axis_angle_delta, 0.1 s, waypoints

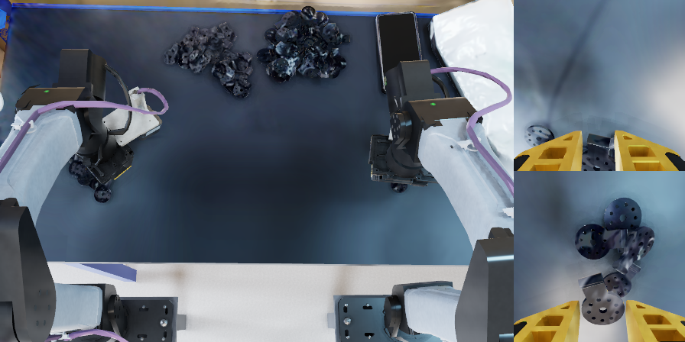R 233 -229 48, 5 -10 -99, -14 -99 9, 27. L 261 235 41, 7 2 -100, -75 -65 -7, 17. Camera 1 -4 854, 28 0 -96, -1 -100 0

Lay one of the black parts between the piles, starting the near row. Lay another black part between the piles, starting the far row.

right position: -0.5 0.6 1.2; rotation: 0.73 0.37 0.58 3.1; gripper: 1.5
left position: -0.8 -0.2 1.8; rotation: -0.53 0.84 0.09 1.5; gripper: 0.4
